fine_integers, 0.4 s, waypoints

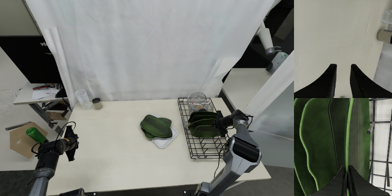R 376 -478 164, 37 9 -93, -93 6 -36, 2. L 243 346 237, 57 11 -82, 80 14 58, 19. Camera -98 -7 913, 70 -3 -72, -2 -100 3
37633,-47795,16422,-19339,20124,-2749,211,24266,34573,23717,17140,20524,6612,1878

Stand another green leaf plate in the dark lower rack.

37914,-47957,16622,-19388,20113,-2824,3234,24267,34572,23722,17137,20522,6615,1889
